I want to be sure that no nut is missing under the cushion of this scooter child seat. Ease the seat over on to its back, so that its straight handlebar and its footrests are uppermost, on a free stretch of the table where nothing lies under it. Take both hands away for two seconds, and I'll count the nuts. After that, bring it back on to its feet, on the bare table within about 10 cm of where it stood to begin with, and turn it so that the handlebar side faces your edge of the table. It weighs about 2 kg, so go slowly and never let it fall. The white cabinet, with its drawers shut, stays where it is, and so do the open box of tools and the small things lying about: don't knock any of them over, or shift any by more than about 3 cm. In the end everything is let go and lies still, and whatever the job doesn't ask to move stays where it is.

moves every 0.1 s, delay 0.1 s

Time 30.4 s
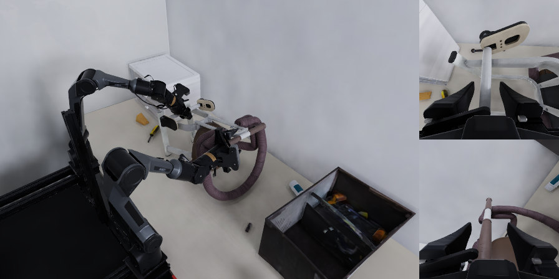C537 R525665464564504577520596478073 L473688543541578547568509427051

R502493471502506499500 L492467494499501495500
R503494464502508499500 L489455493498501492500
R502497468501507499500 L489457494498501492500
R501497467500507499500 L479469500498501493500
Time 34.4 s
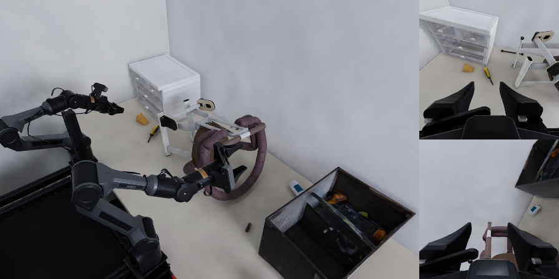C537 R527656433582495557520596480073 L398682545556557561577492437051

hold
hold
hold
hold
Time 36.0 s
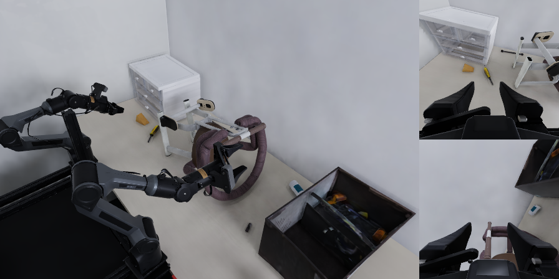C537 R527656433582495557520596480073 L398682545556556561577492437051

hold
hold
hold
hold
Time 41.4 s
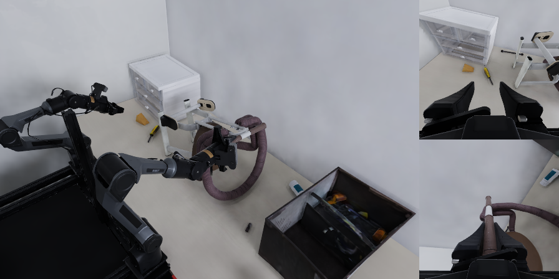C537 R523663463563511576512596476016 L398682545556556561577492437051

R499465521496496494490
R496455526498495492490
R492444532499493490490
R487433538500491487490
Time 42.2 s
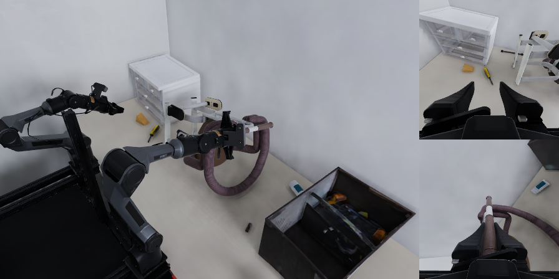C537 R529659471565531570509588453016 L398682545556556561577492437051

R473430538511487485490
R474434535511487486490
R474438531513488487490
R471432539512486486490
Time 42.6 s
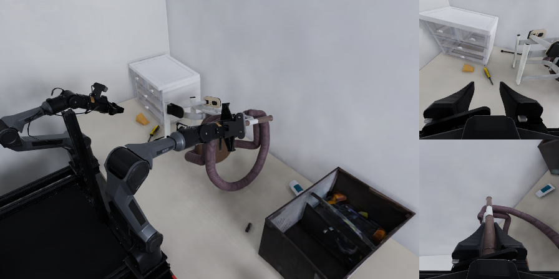C537 R529654475565531570513585449016 L398682545556556561577492437051

R472435536512486488490
R472438532513487489490
R469432540512485488490
R470435537512485489490
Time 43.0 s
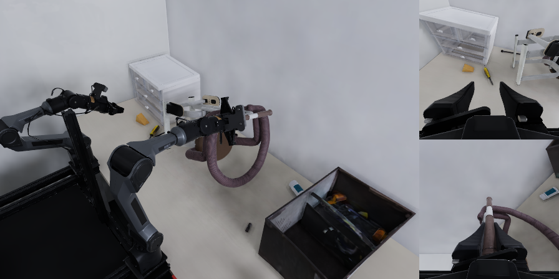C537 R530651479565532569517583446016 L398682545556556561577492437051

R470439532513485489490
R467435539512485488490
R469439535513487490490
R467434543512487490490
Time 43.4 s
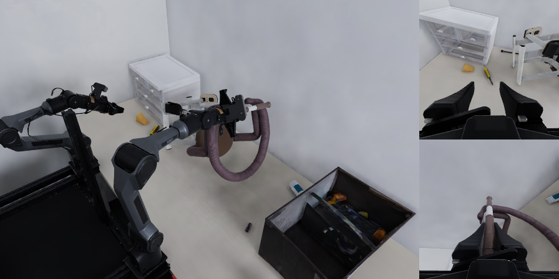C537 R529646485562532572524579444016 L398682545556556561577492437051

R467440536513489491490
R464437543512489490490
R466442537513489492490
R464439544512488491490
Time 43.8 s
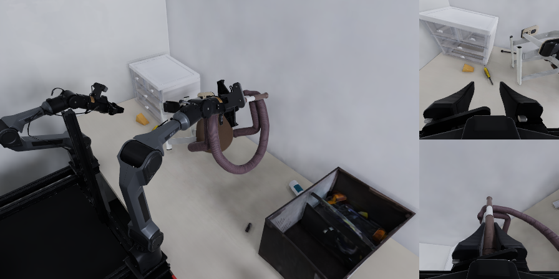C537 R528640492560533573530575441016 L398682545556556561577492437051

R466444537513488491490
R461442542512488491490
R462447536513488492490
R459445541512487491490
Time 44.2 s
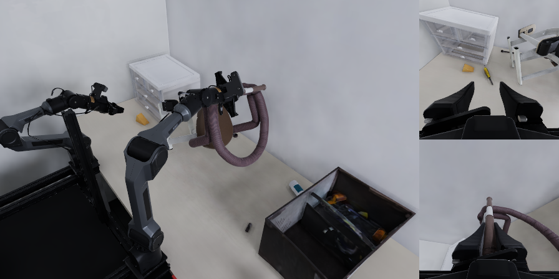C537 R526635499560533573535571439016 L398682545556556561577492437051

R461450535513488493490
R462452532514489494490
R457451538513487492490
R453449547511486490490
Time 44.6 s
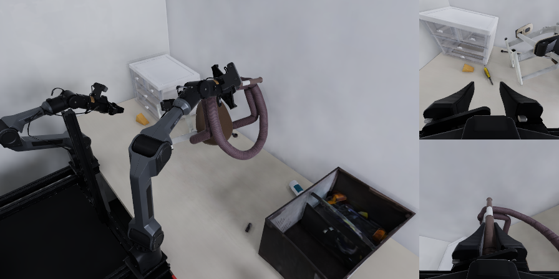C537 R525631504559532574541568439016 L398682545556556561577492437051

R455452541512486492490
R455456535513487493490
R452458537511486492490
R448458543510484491490
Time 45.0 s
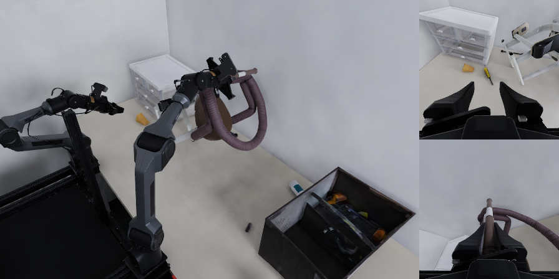C537 R521627512557530577549563439016 L398682545556556561577492437051

R450461538511485493490
R452464532511486494490
R448467535511485494490
R443467541510483492490
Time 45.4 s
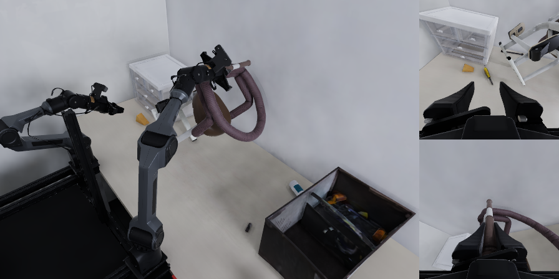C537 R516622519555527579557557441016 L398682545556556561577492437051

R444469539510483493490
R437471541510480491490
R433474542510479490490
R442478535510482493490
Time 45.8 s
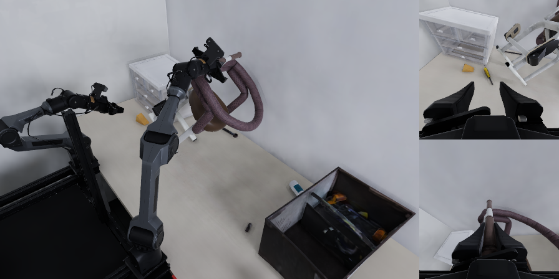C537 R508617528548522585570549448016 L398682545556556561577492437051

R440481535511481493490
R439485536510480493490
R435487536510478492490
R430489536509476491490
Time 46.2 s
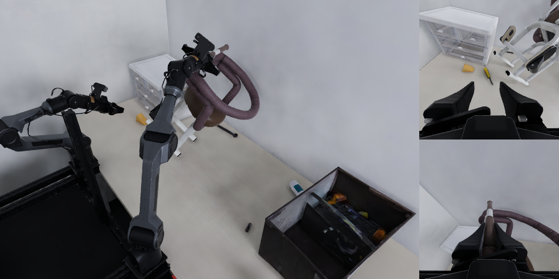C537 R498614534538516591581542459016 L398682545556556561577492437051

R429492533508475491490
R431495530508476492490
R436498525506477494490
R440501521505478495490
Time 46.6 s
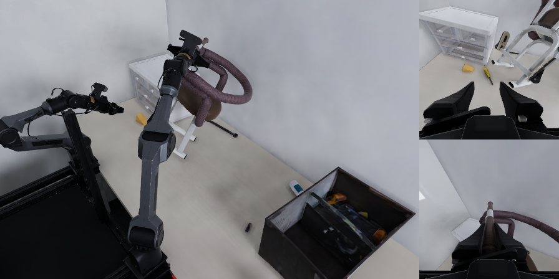C537 R484612539520512597592532477016 L398682545556556561577492437051

R445502516504478496490
R449503511503479497490
R454504506502479498490
R459504502501479499490
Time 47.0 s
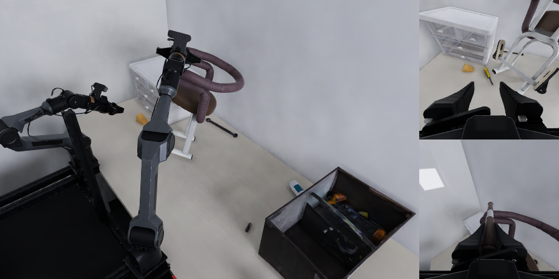C537 R469612541497511599598520500016 L398682545556556561577492437051

R465504497501480500490
R471503493500480501490
R476503489500480502490
R480503486500480503490
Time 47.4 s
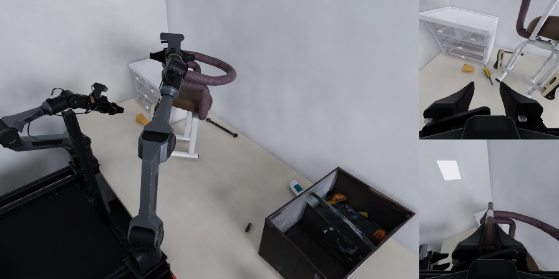C537 R462613538479513597597511519016 L398682545556556561577492437051

R484504480499480503490
R487505474499480502490
R492508467499482502490
R496509462499483502490
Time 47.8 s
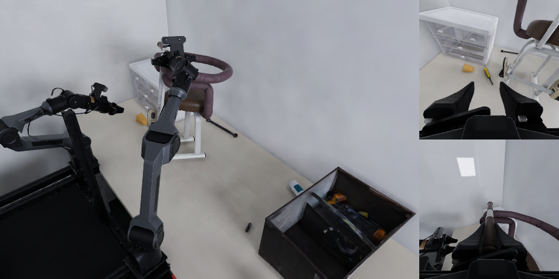C537 R460615532461514591592506539016 L398682545556556561577492437051

R497509462500486503490
R498509466501490503490
R498505477501494504490
R497505482501497504490
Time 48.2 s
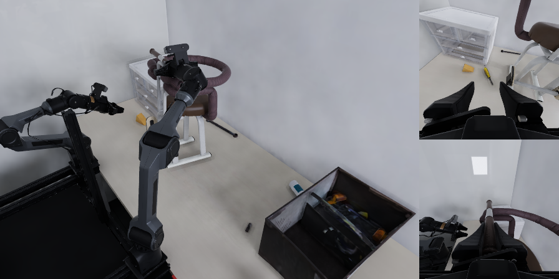C537 R460618519448514584585503552016 L398682545556556561577492437051

R496506485501498504490
R497505486501499504490
R497506489501500504490
R498505492500500505490
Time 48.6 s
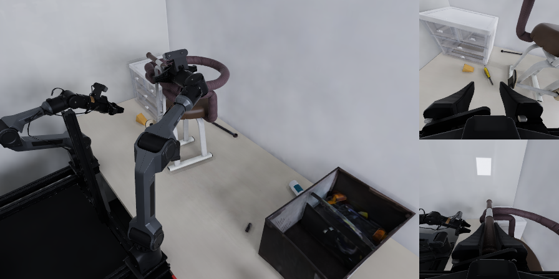C537 R459620514445513583583500555017 L398682545556556561577492437051

R499505494500501505490
R500505496499501505490
R500505496500502506490
R500505497500502506490
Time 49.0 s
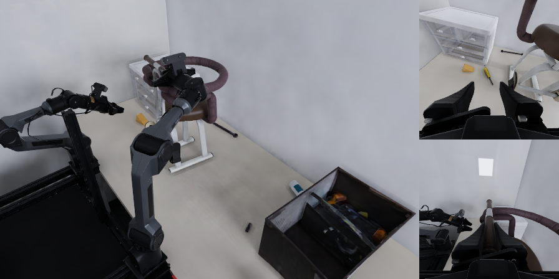C537 R457621511444512582582497557017 L398682545556556561577492437051

R500505498500502506490
R501503501500502507490
R502502503499502507490
R503502505499503507490
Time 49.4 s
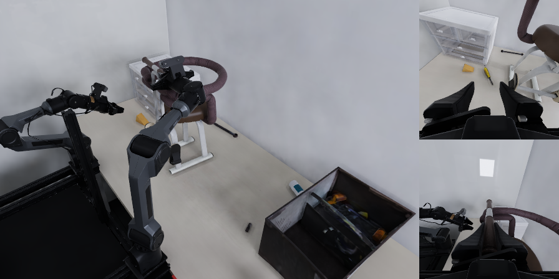C537 R457623508444511582582495557017 L398682545556556561577492437051

R503501506498503507490
R503501506498503507490
R503501506498503507490
R503501506498502507490
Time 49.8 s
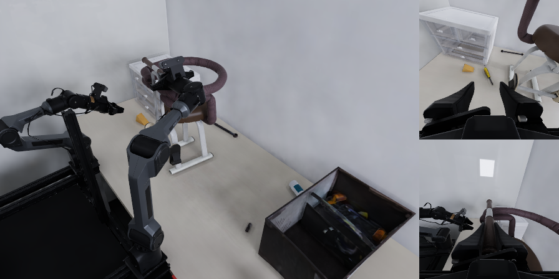C537 R457623508444510582582495557017 L398682545556556561577492437051

R503501505498502506490
R501502504498501504490
R499503502499500503490
R499503501
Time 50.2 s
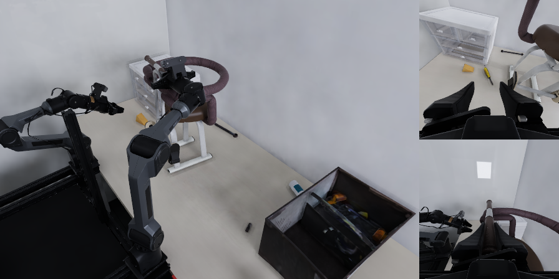C537 R458622509446508584584499554017 L398682545556556561577492437051

R499503500
R499503500
R499503500
R499503500
R499503500
R499502500
R499502500
R499502500
R499502500
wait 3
R497503498
R495504497500500498490
R494505496
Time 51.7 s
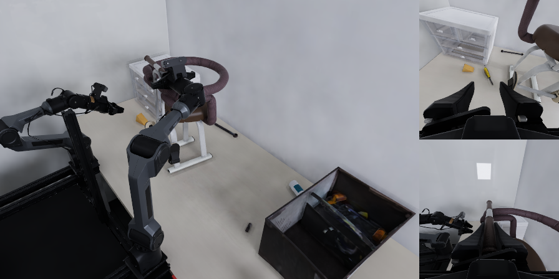C537 R457622509445507583584500555017 L398682545556556561577492437051

R495504497
R496504496501501498490
R497504496501502498490
R497504496501501497490
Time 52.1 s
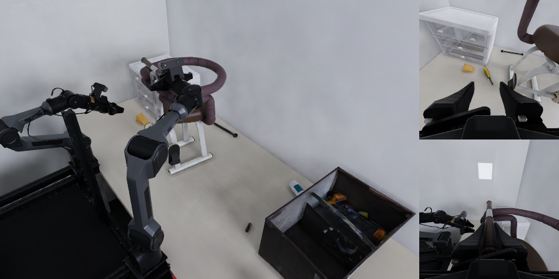C537 R455623508445507583583500555017 L398682545556556561577492437051

R497503497501501496490
R496503498501500496490
R496503498501500496490
R496503498501500496490
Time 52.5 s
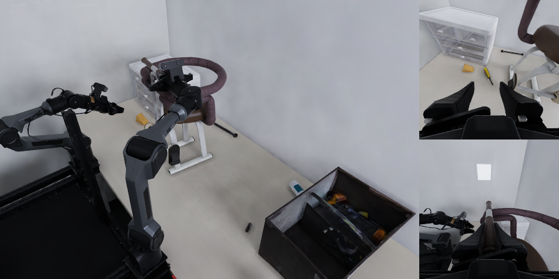C537 R455623508446506584584500554017 L398682545556556561577492437051

R496503498501500496490
R496503498500500496490
R496503498500500496490
R496503498500500496490
R496503498500500496490
R496502499501500496490
R496502499501499496490
R496502498501499496490
R496503498501499496490
R496503499500499496540
R496503498500499496540
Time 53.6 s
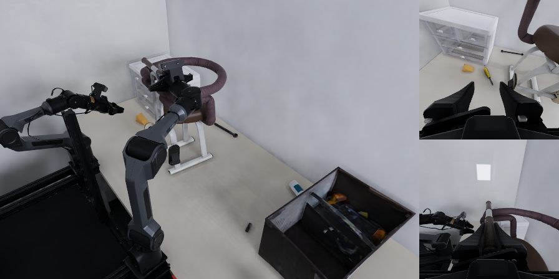C537 R456623507446506584584501554021 L398682545556556561577492437051

R496502498501499496540
R495501497501498495528
R496500497501499496514
R497500497501499497505
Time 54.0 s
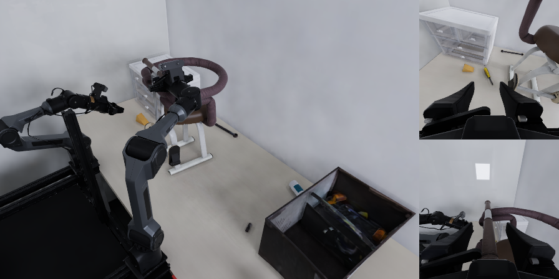C537 R456624508447507585585500553072 L398682545556556561577492437051

R497499497
R497499498
R498499498
R498499498
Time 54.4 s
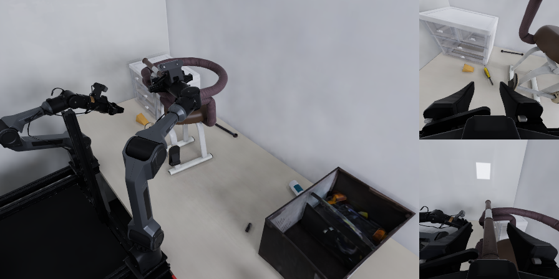C537 R455624508447507585585498553073 L398682545556556561577492437051

R498499498
R502491494501500500500
R506484491502501500500
R511472483504502500500
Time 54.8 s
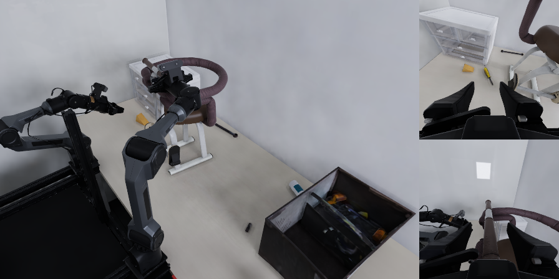C537 R455624508447508585585497553073 L398682545556556561577492437051

R514460475506503500500
R519445469510505500500
R521433465513507499500
R515445474512505499500
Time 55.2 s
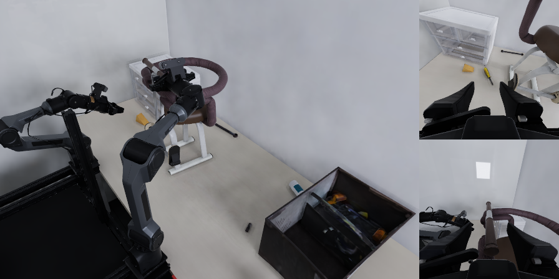C537 R459618502448507585585497552073 L398682545556556561577492437051

R509461484509503500500
R505473491507502500500
R505476493506503500500
R505476494506503500500
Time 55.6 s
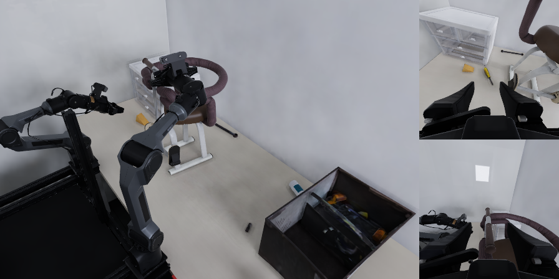C537 R461612498449505586586494551073 L398682545556556561577492437051

R505477494507503500500
R504481495506502500500
R502487496504502501500
R502492498
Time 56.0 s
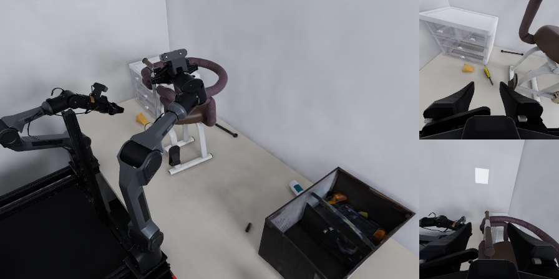C537 R461607496450501587586493550073 L398682545556556561577492437051

R502496500
R502499501
hold
hold
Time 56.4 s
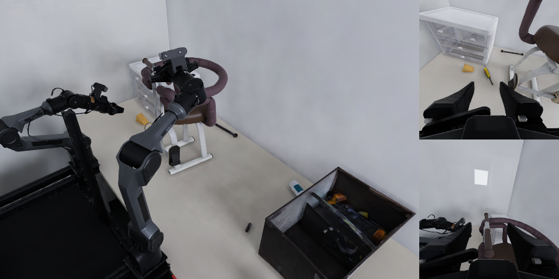C537 R462606496451500587587492549073 L398682545556556561577492437051

hold
hold
hold
hold
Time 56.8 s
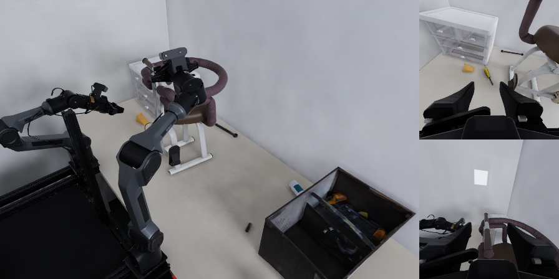C537 R462606496451500587587492549073 L398682545556556561577492437051

hold
hold
hold
hold
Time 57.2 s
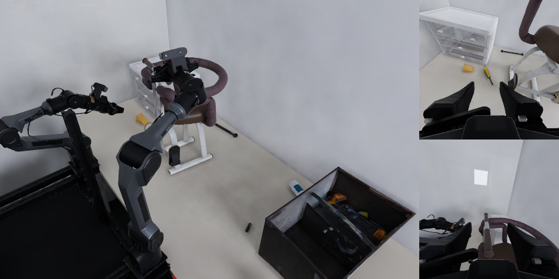C537 R462606496451500587587492549073 L398682545556556561577492437051

hold
hold
hold
hold
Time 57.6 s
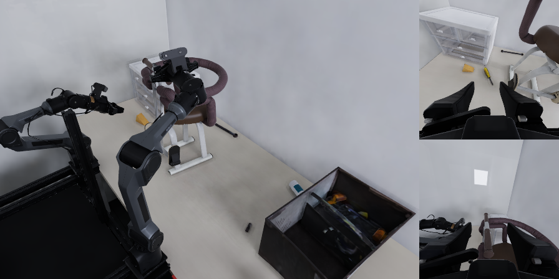C537 R462606496451500587587492549073 L398682545556556561577492437051

done
